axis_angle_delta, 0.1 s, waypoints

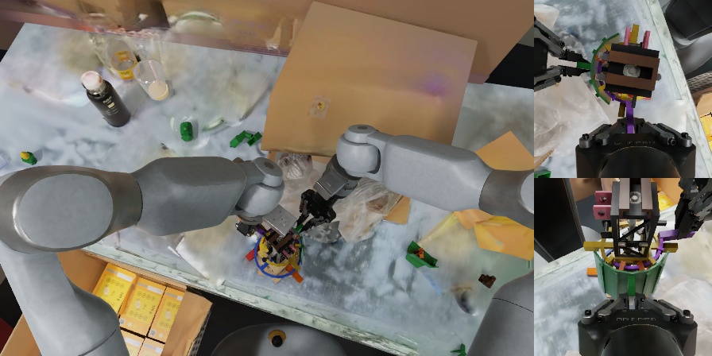R 385 -54 135, -33 39 -86, 76 65 0, 9. L 385 55 177, 0 1 -100, -76 65 1, 11. Camera 151 36 1158, 34 -1 -94, -4 -100 0

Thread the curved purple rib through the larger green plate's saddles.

right position: 0.0 0.0 0.0; rotation: -0.22 0.05 -0.97 0.5; gripper: 0.0
left position: 0.2 -0.2 0.0; rotation: -0.13 0.16 -0.98 1.9; gripper: 0.0
